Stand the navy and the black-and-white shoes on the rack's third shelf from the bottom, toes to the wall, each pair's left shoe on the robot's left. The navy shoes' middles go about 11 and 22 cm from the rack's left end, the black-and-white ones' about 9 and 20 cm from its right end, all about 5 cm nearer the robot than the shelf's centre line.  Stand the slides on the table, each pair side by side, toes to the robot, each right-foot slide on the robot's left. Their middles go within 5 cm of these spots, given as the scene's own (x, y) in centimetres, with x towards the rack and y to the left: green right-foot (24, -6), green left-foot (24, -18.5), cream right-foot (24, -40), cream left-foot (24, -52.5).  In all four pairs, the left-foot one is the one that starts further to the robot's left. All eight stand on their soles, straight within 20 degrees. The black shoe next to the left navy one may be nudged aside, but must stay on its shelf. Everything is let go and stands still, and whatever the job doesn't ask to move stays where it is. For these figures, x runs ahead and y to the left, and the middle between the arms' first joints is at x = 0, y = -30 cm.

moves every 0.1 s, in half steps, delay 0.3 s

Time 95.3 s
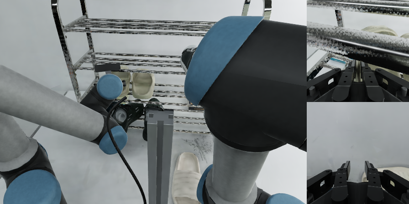C535 R603633390500600500488500401030 L451614447479547586597500524009

L496500468
L496500468
L496500466
L498502466
L498502466
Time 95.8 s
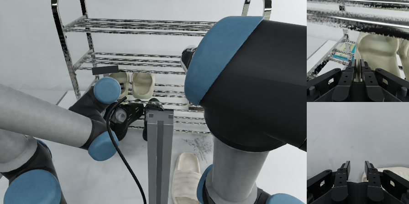C535 R603633390500600500488500401030 L450614440479547586597500524009

L496502468
L496500468
L496502468
L496502466
L496502466
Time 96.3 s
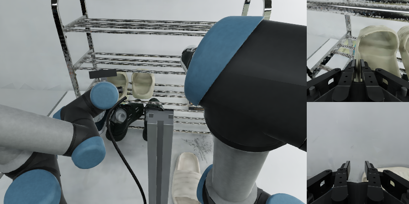C535 R603633390500600500488500401030 L450614433479547586597500524009

L496500468
L497500470
L497502472
L497502472
L497500474
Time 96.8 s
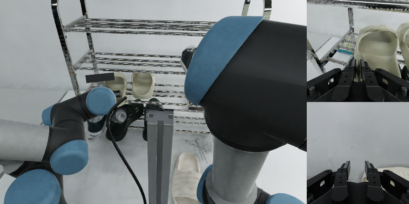C535 R603633390500600500488500401030 L449614425479547586597500524009

L497500478
L500498480
L500498484
L501496490
L501498492
